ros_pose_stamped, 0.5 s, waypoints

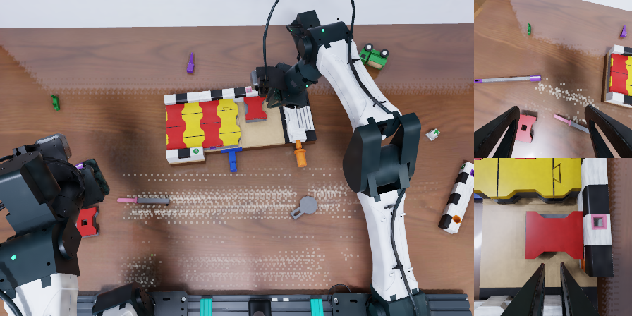R 475 -36 69, -5 50 -86, 99 10 0, 16. L 247 344 212, 67 26 -70, 36 -93 -1, 67. Camera 54 30 794, 35 2 -93, 0 -100 -2
right_pose: {position: {x: 0.4754, y: -0.0360, z: 0.0691}, orientation: {x: -0.646, y: -0.717, z: -0.175, w: 0.194}}
right_gripper: {position: 0.0162}
left_pose: {position: {x: 0.2472, y: 0.3438, z: 0.2125}, orientation: {x: -0.907, y: -0.164, z: -0.381, w: 0.076}}
left_gripper: {position: 0.0674}

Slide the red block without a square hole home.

right_pose: {position: {x: 0.4782, y: -0.0400, z: 0.0699}, orientation: {x: -0.649, y: -0.714, z: -0.176, w: 0.193}}
right_gripper: {position: 0.0152}
left_pose: {position: {x: 0.2440, y: 0.3370, z: 0.2122}, orientation: {x: -0.905, y: -0.152, z: -0.390, w: 0.072}}
left_gripper: {position: 0.0681}
